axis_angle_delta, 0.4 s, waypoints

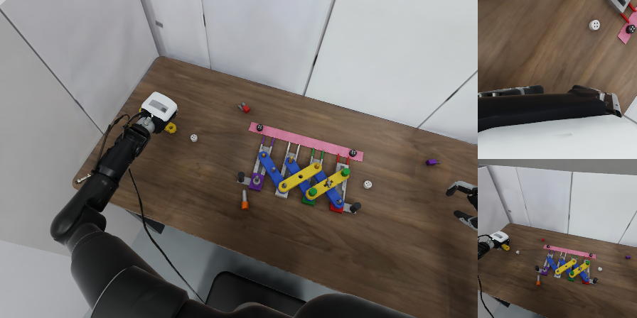R 418 -348 137, 16 31 -94, 79 53 31, 37, tips -47 130 169, -44 182 167, -39 122 101, -55 121 97, -76 122 92. L 468 486 33, 9 23 -97, 96 -30 2, 29, tips 29 132 176, 27 178 174, 27 120 107, 46 120 106, 67 124 106. Camera 56 99 807, 42 13 -90, 31 -95 0

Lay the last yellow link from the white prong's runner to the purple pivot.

right position: 0.0 0.0 0.0; gripper: 4.5; thumb: 0.0 0.1 0.0; index: 0.0 -0.1 0.0
left position: -2.3 -9.3 1.7; rotation: 0.03 0.00 -1.00 30.1; gripper: 1.4; index: 0.0 0.0 0.0
